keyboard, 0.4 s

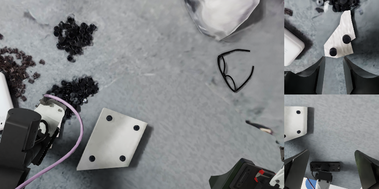R 313 432 -115, 15 88 46, 95 0 -31, 87. L -88 693 -32, 19 92 36, 88 1 -47, 35. Camera 749, 27 95 13, 96 -28 0

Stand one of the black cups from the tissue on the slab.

L> f11 x1
